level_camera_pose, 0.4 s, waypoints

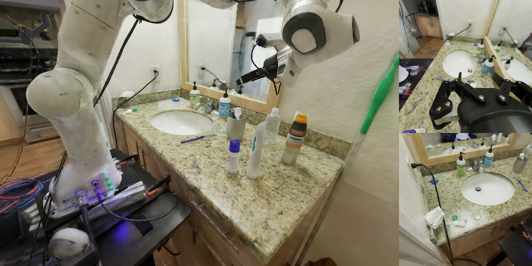R 184 115 712, -55 47 69, 75 -8 66, 89. Camera 383, 1 45 89, 100 -1 0
R546529428445547569575492566089

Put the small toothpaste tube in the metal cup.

done
